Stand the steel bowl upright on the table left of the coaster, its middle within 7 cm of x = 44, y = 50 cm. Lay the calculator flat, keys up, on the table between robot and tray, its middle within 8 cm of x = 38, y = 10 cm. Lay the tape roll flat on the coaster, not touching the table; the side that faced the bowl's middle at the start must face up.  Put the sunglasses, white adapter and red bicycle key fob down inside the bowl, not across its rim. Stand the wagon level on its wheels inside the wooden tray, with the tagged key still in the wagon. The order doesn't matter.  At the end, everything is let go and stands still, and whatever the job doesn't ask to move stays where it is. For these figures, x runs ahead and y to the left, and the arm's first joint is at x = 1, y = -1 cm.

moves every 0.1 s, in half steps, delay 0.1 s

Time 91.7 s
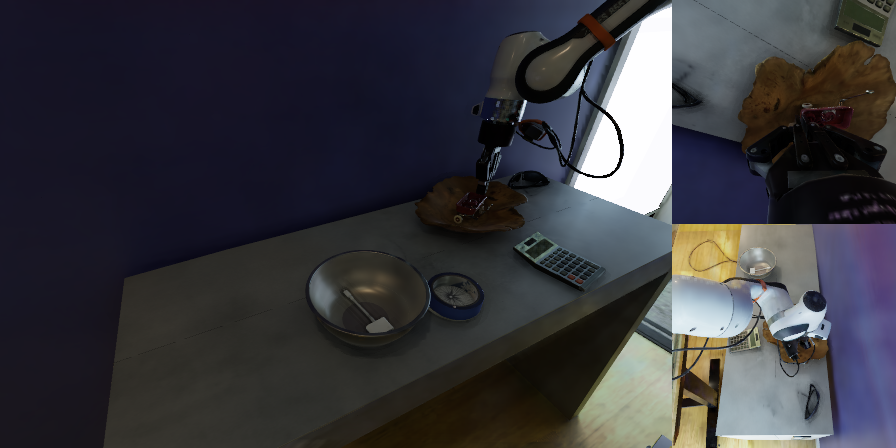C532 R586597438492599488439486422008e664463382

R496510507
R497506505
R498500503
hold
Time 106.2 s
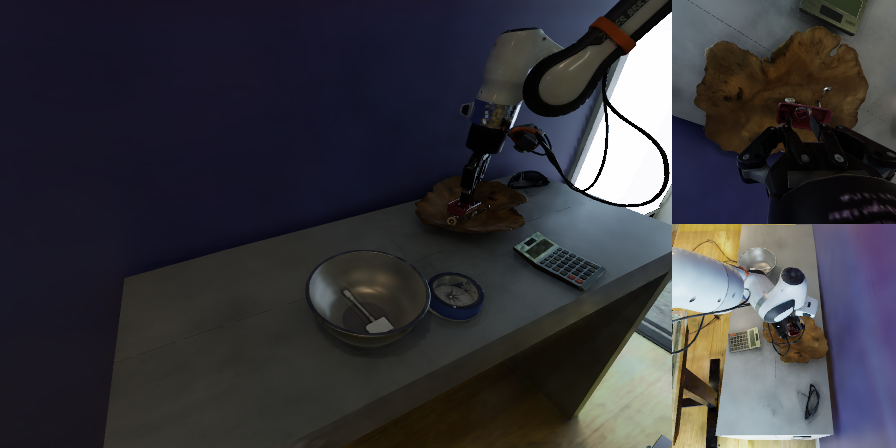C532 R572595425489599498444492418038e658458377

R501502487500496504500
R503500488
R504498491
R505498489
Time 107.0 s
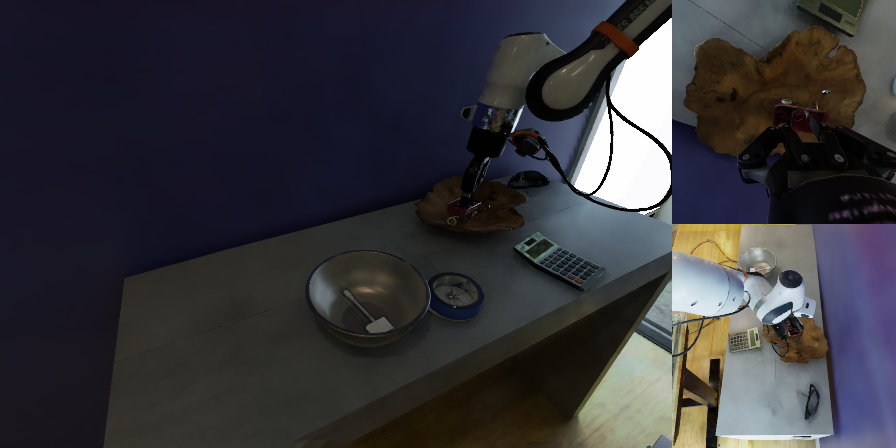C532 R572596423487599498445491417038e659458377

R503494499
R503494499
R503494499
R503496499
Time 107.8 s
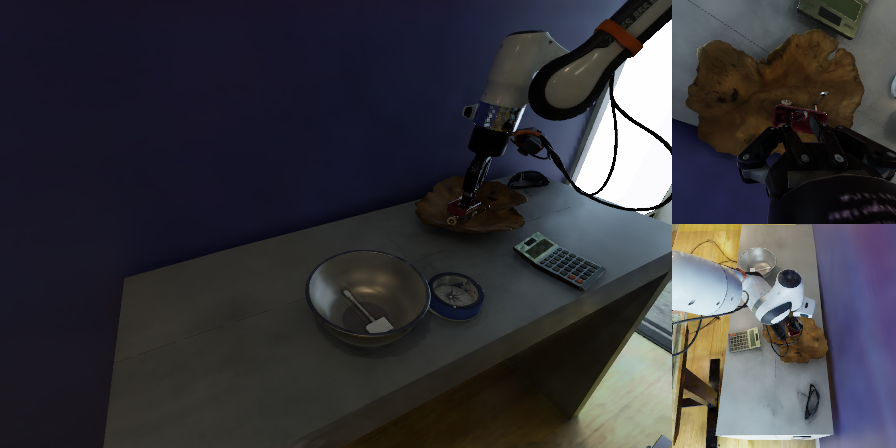C532 R572595423487599498446491416038e659458377

hold
R500504500
R498506499
R497510498
R495512497
R494512498
R494512501
R493512500
R492514502
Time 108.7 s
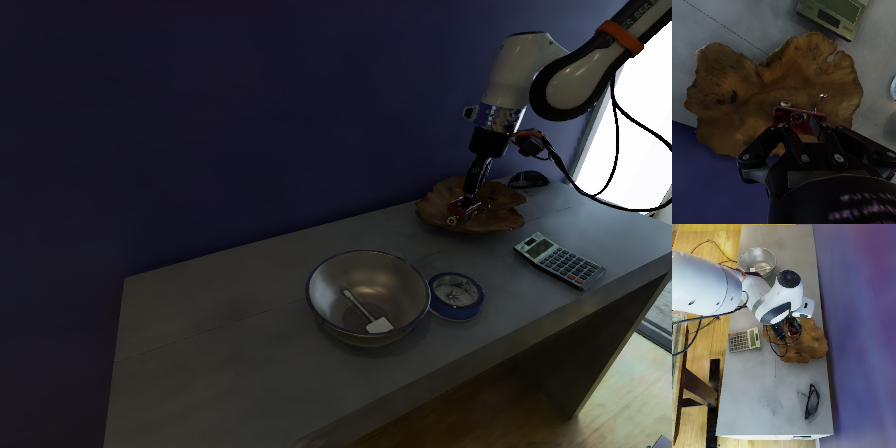C532 R572596422487599498446491416038e659458377

R492514502
R492516502
R492516502
R492518502
R492518502
R492520502
R492520502
R492520502
R492520502
R491518503
R491516503
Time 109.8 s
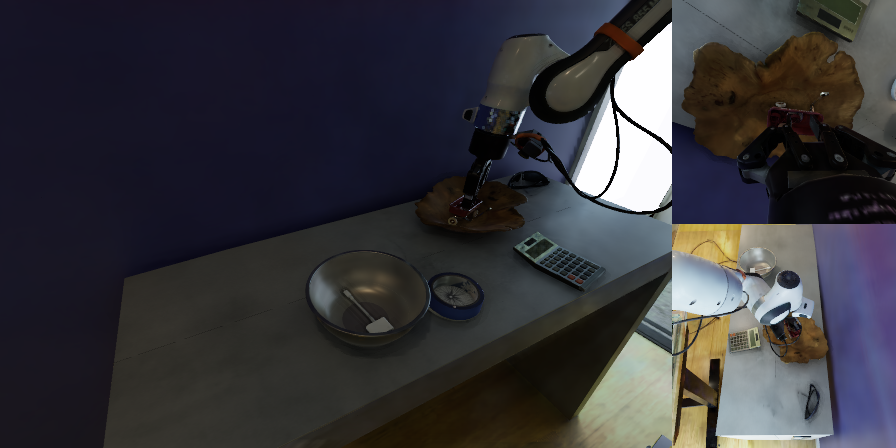C532 R572597422487599498446491416038e658458377

R492510505
R500500500
hold
hold
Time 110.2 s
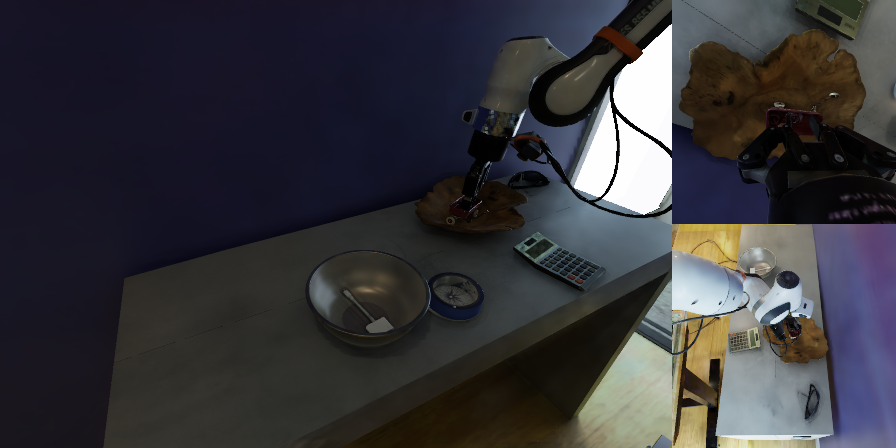C532 R572598422487599498445492417038e658458377

hold
R504500505
R510500511
R514500516
R518498521
R521498523
R521498523
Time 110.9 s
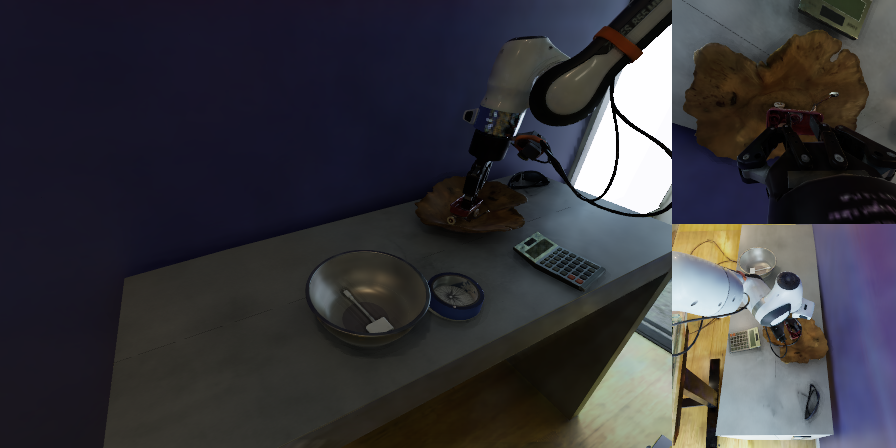C532 R574598423487599499444492417038e659458377

R514490519
R509482513
R505472508
R502466504
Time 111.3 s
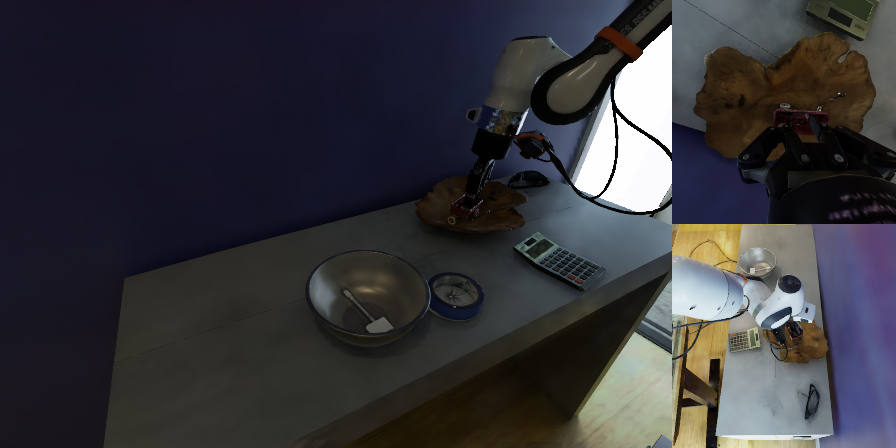C532 R575597425487599499444492418038e660458377

R498470499500500496500
R496476495501504491500
R494480491504510486500
R492486490505514482500
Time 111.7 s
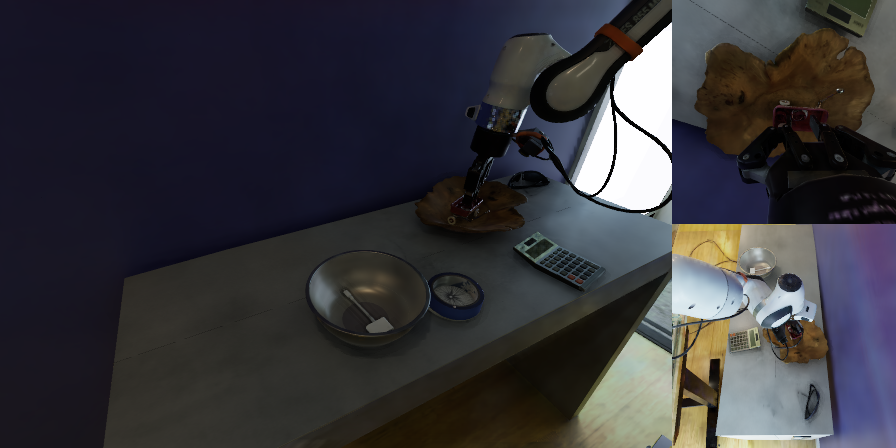C532 R574596425487599500442492419038e658458377

R495486492506514480500
R501484498505508484528
R508482505505504489528
R515482510504502491525
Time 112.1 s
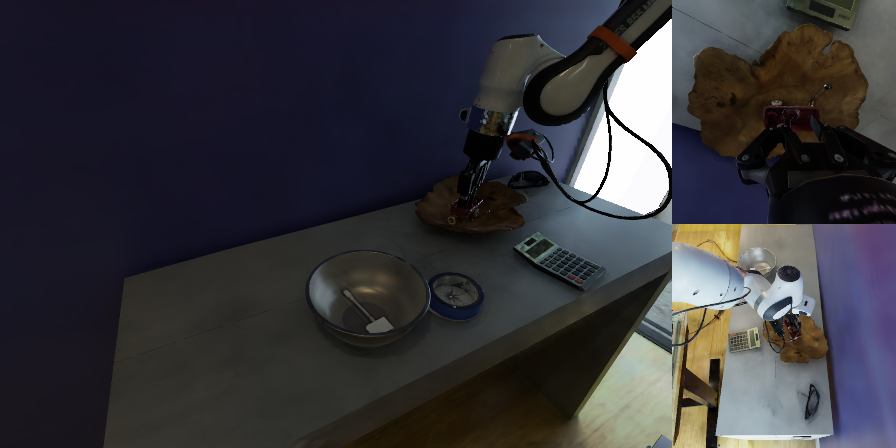C532 R571597423492600502438496421050e655458375

R518482509503502492516
R516484508501502491507
R514482504501502491500
R511484505502500494500
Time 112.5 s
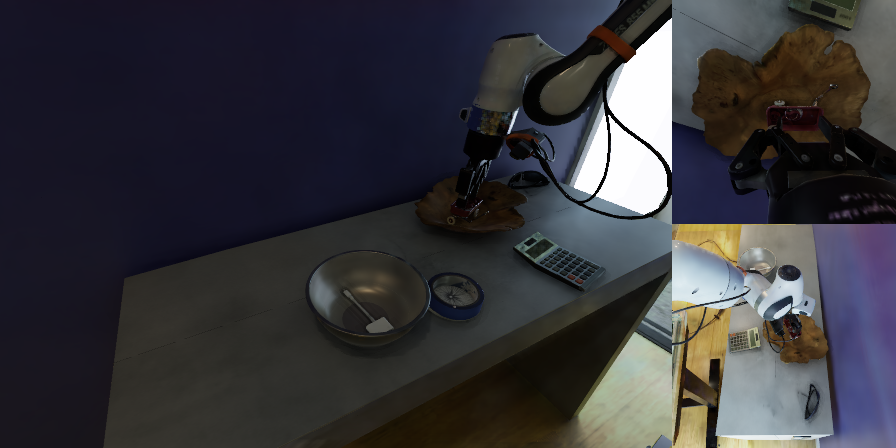C532 R572597424494600502437497422067e654458375

R506486502
R503494499
R502500497
R500504496
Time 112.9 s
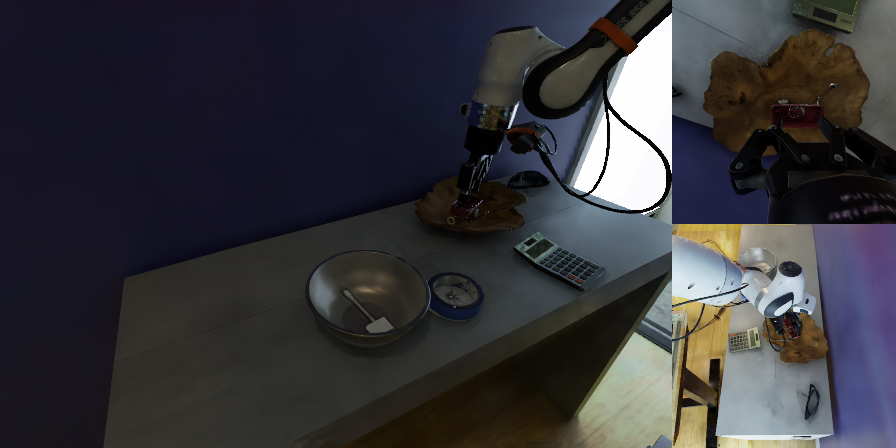C532 R573594425496600503438500422067e654456374

R500506496
R500504496
R500504496
R500504496
R499504497
hold
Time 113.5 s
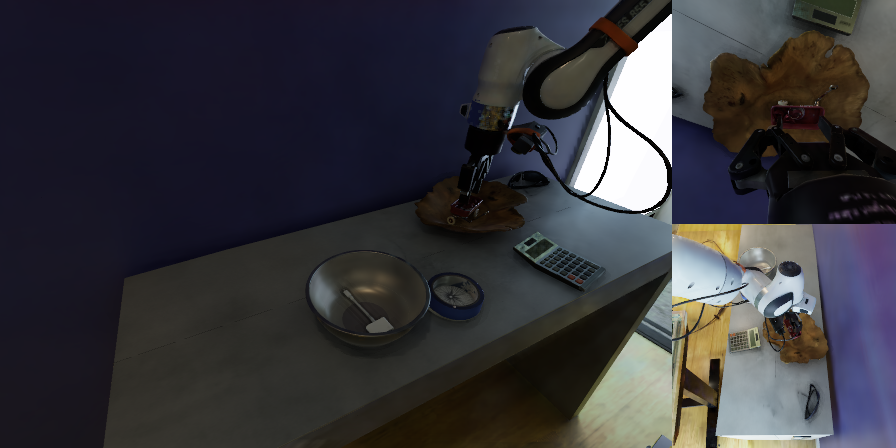C532 R573594424496600503438500422067e654456374

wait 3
R493502496
R489502491
R488502490
R484502487
R483500486
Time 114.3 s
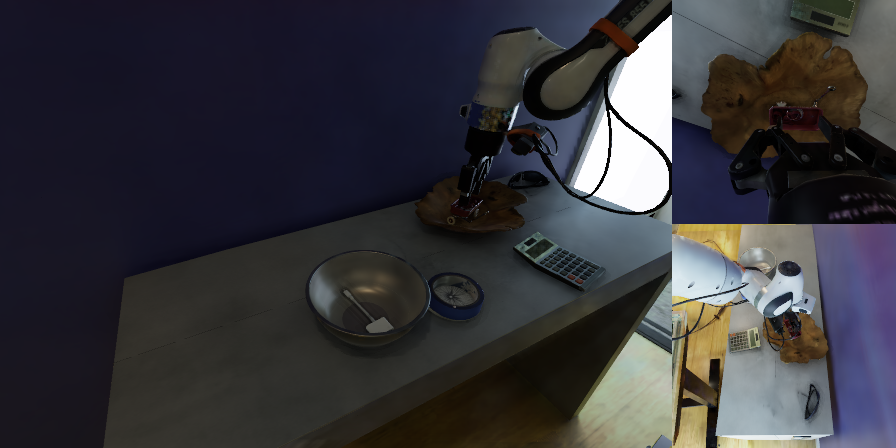C532 R573595423496600503438500422067e654456373

R484500487
R487506491
R492510495
R492514497
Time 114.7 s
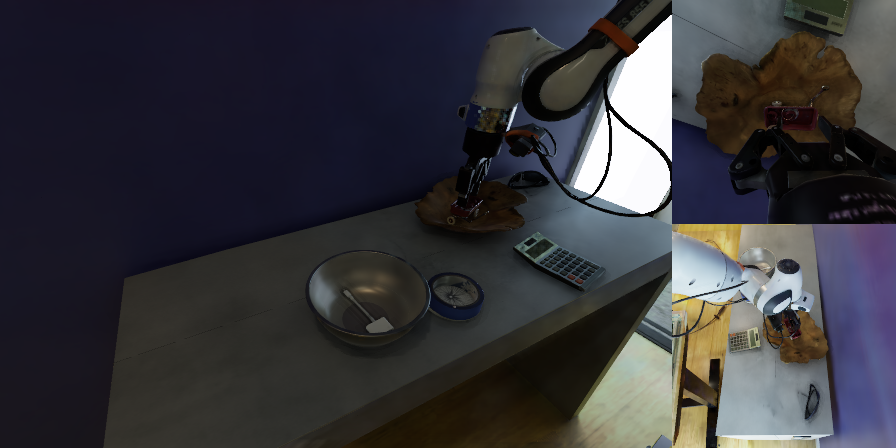C532 R571595421496600502438500422067e653456373

R493518500
R492520502
R491520503
R490518505
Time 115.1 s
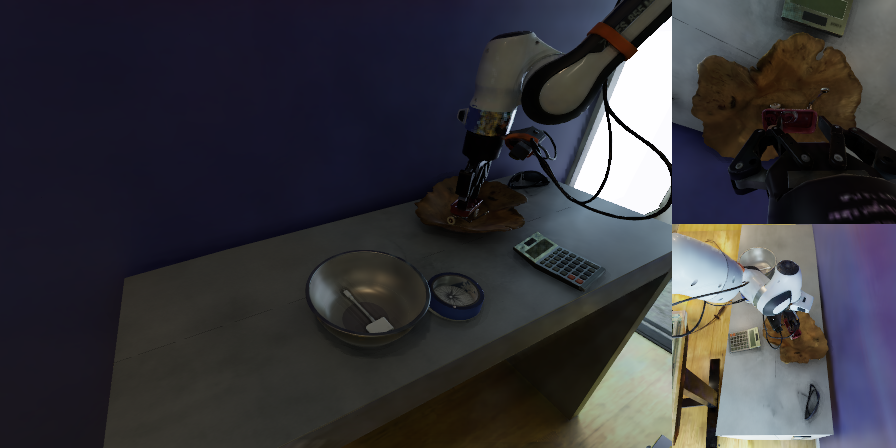C532 R572597421497600502437499422067e652457374

R491514506
R490512508
R489510510
R489510510
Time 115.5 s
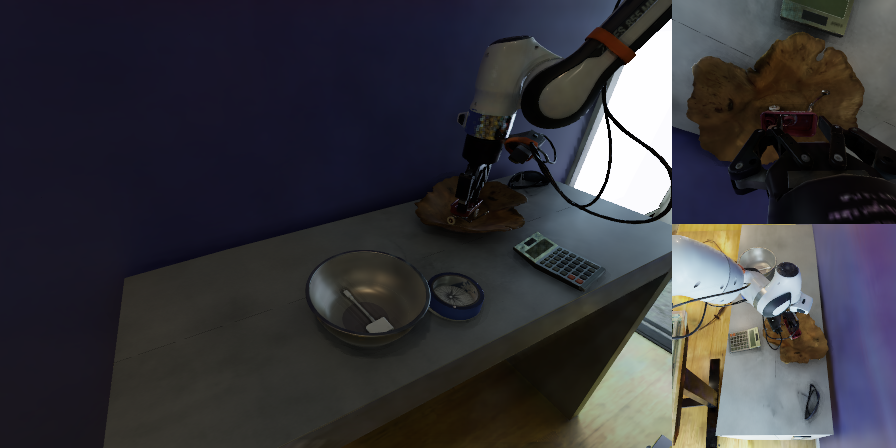C532 R572598420497600501437499422067e652458374

R487510509
R489510510
R488510511
R488510511
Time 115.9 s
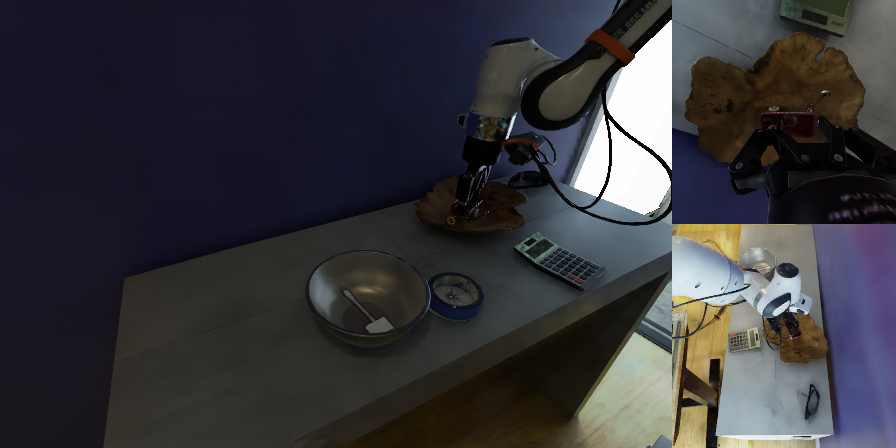C532 R572599420497600501437499422067e652458374

R488512511
R486512510
R486514510
R486512510
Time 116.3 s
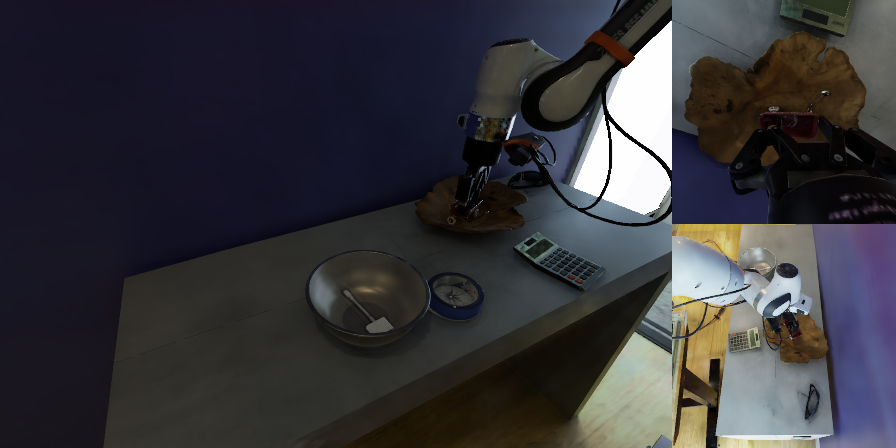C532 R572599420497600501437499422067e652458374

R486512510
R486512510
R486512510
R487512509
R500500500500500500500
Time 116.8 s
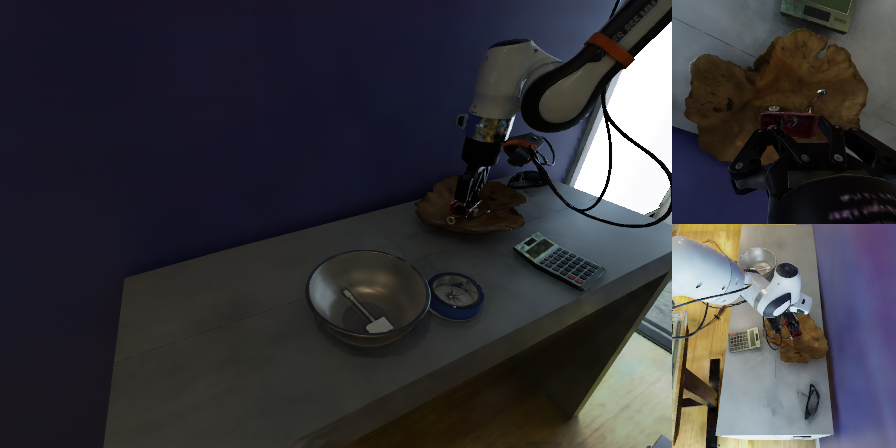C532 R571599421496600503437500422067e651458374

R500500500
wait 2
R502498501500500500494
R502498501500500500494
R504498500500500500489
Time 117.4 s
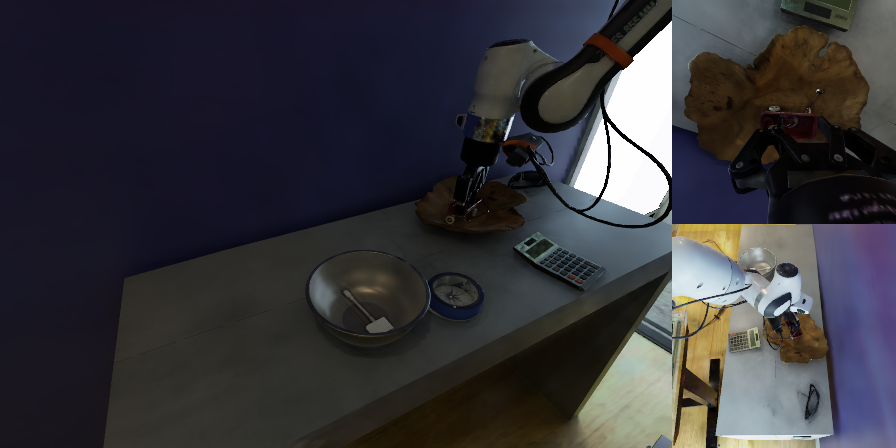C532 R571599421496600503437500422063e651459375

R506498499498500499493
R507498500498500499488
R510500499498500499494
R510500499498500499489
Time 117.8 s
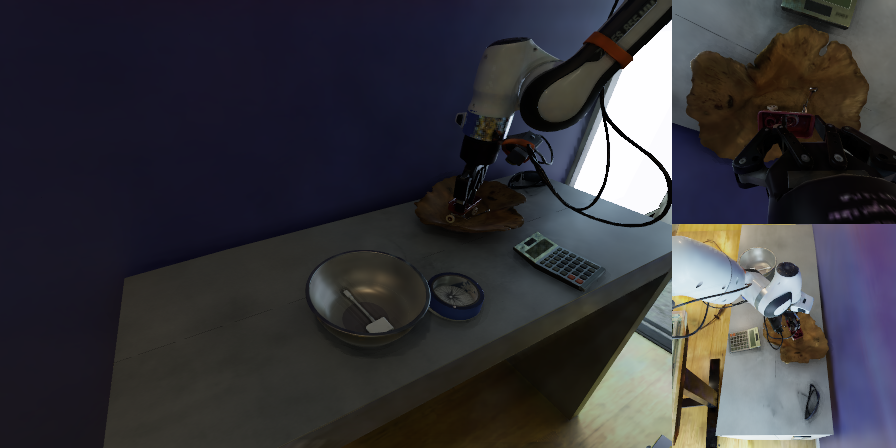C532 R570598422496600504437500422047e651458374

R513500499498500499494
R514498500498500499494
R516500498
R516502498
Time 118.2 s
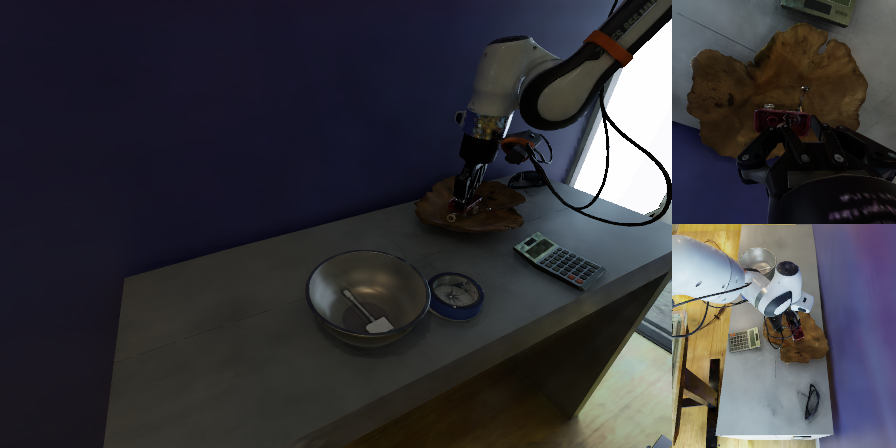C532 R570598422496600504437500422041e651458374

R514502497
R514502497
R514502497
R515502495
R515502495
R513502494
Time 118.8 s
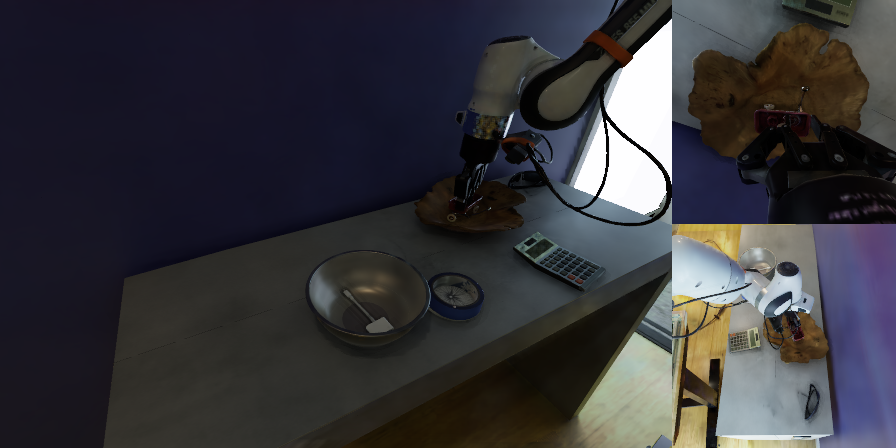C532 R571598423496600504437500423041e652458374

R510502492
R506502490
R505500489
R505500489
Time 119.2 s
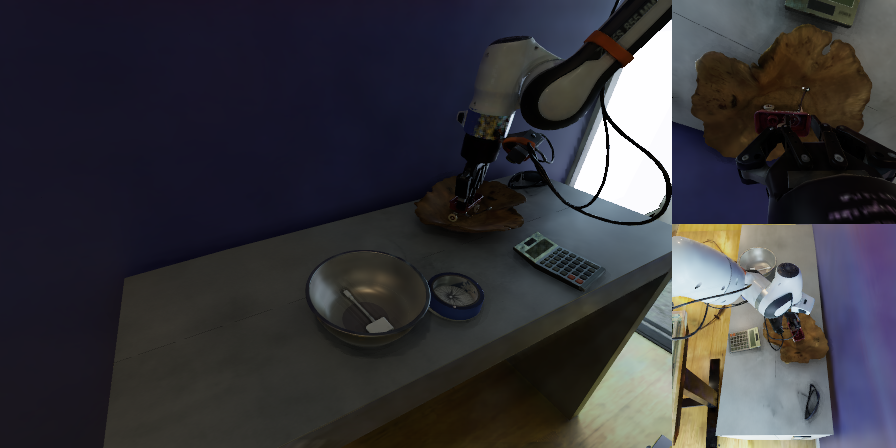C532 R571598423496600504436500423041e652458374

R505500489
R505494489
R503488488
R503482488
R503476488
R503468488
R503460488
R501452487
R503446488
R510456499
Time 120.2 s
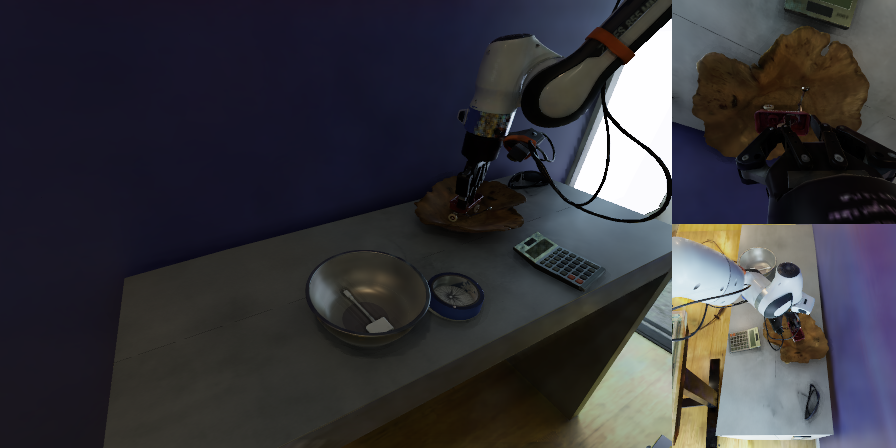C532 R571596423495600503436499423041e653457374

R515466510
R519478515
R518482516
R512484515
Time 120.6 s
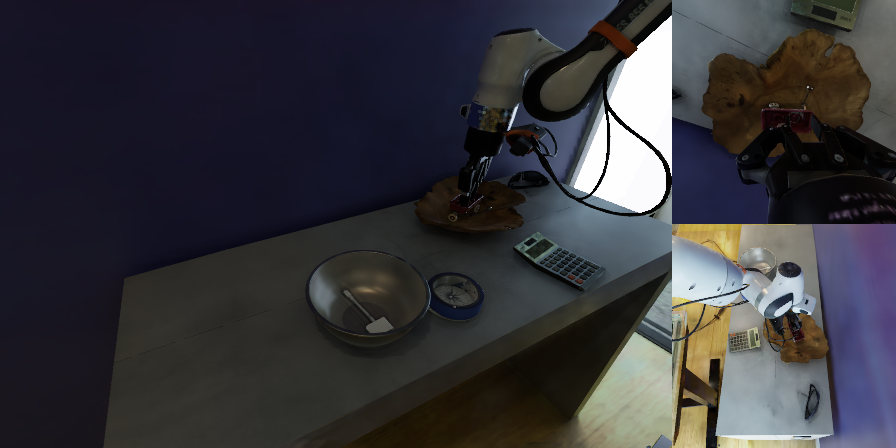C532 R574595426496600503436500423041e654457374

R505484508
R501486506491500506500
R501486506484502514500
R500486504485500512500
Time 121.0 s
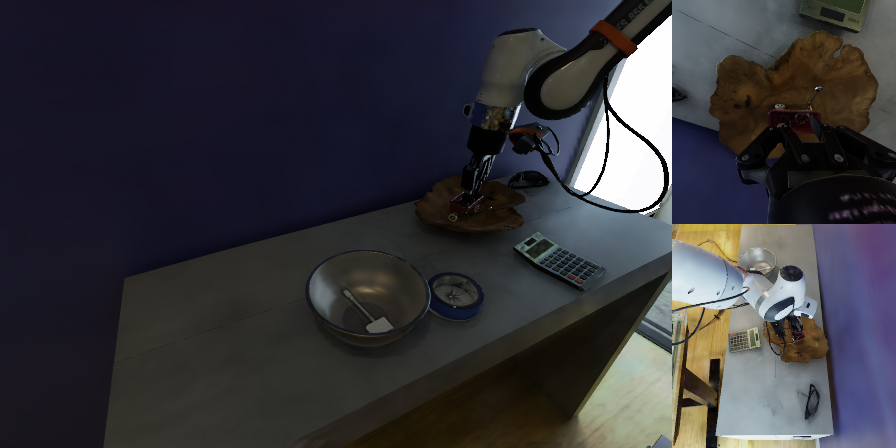C532 R576595427494600501435497424041e657457375

R500486507483502515500
R494488506480502520500
R487486501484502518500
R484486502490500512524
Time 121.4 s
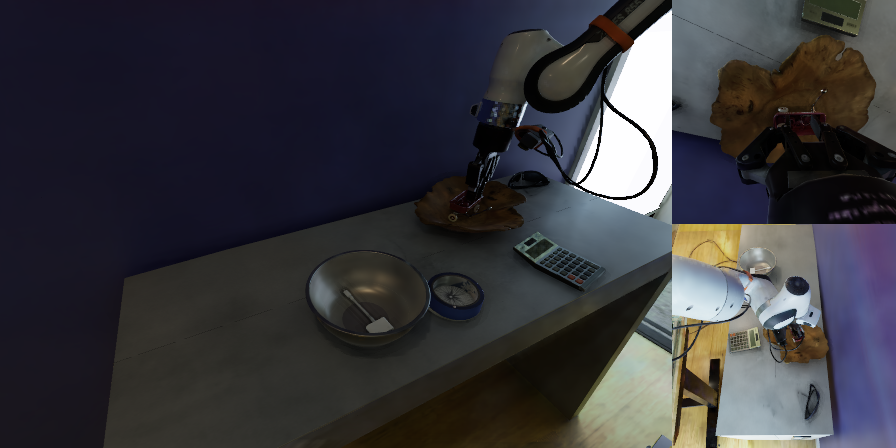C532 R579596428487599493434486426041e661458378

R481484500495498508524
R473482497497496505522
R473480497500496504513
R477480499
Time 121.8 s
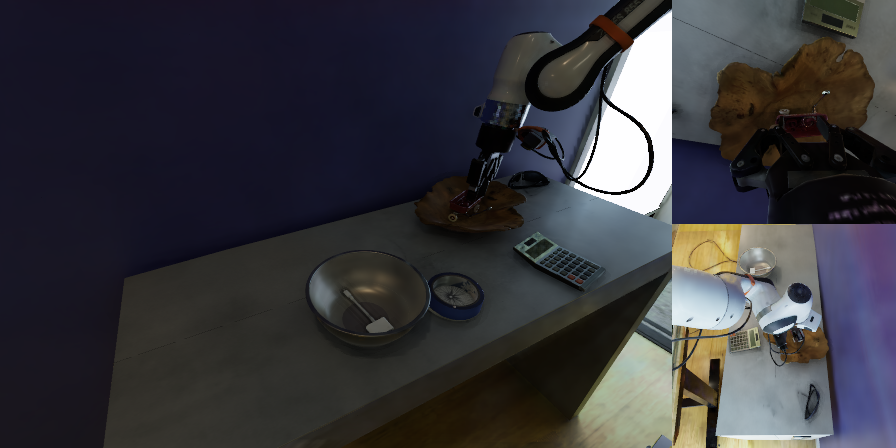C532 R578596428485599491434484426066e664459379

R483484501
R492488502
R499494502
R504498500
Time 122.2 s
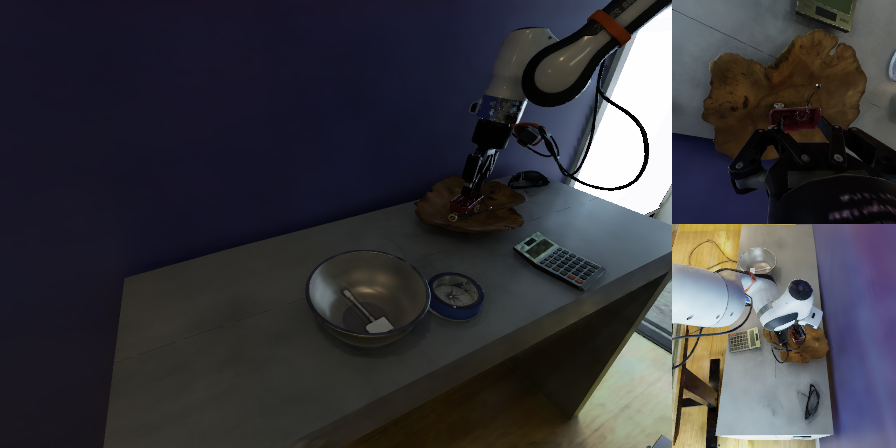C532 R575594428483598491436482426066e663459379

R506500499
R506500499
R504500498
hold
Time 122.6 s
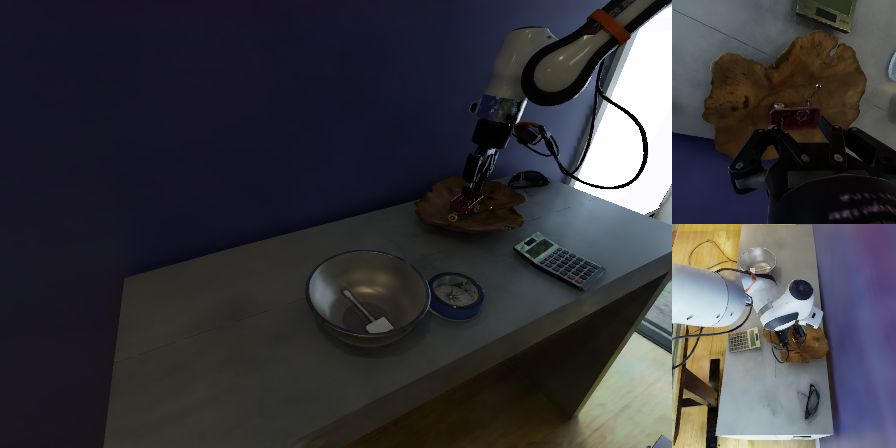C532 R576594428484598491436482426066e663459379

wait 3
R500502507
R499506513
R497516512
R498524511
R497526508
R493530507
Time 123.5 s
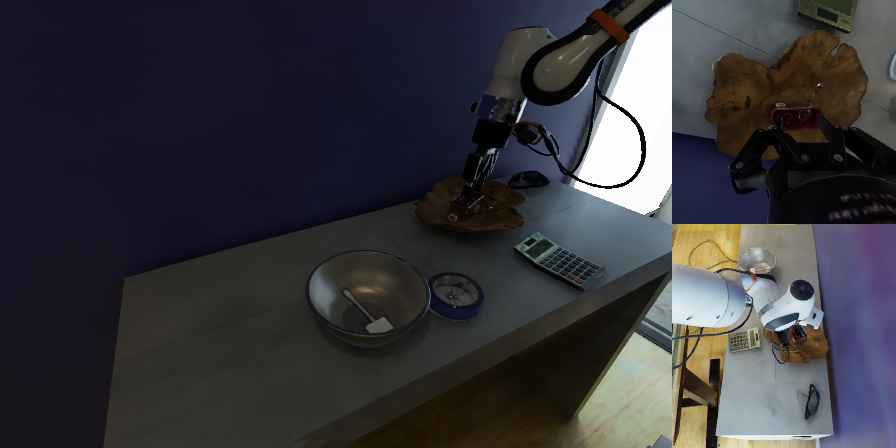C532 R576595429484598491435483426066e663460379

R490532508
R490530508
R489528510
R491528511
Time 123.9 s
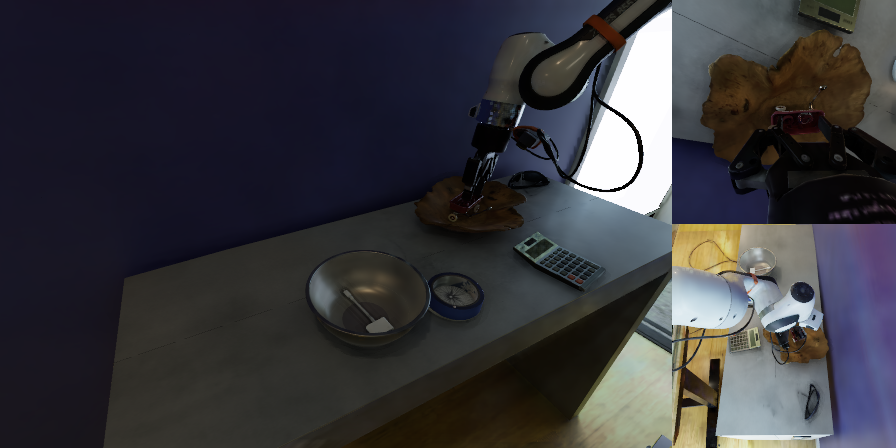C532 R576597428485598489435482426066e663461380

R490526512
R491524513
R490522512
R491518513
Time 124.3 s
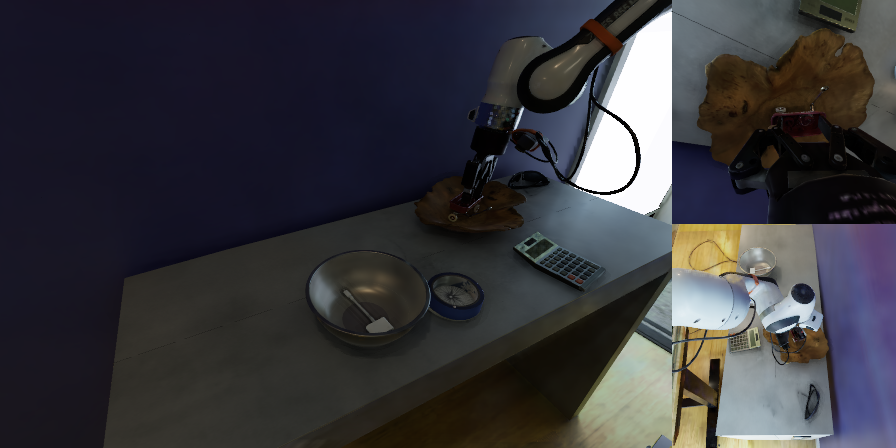C532 R576598428485598489435482426066e662462381

R491516513
R491516513
R491516513
R491514511
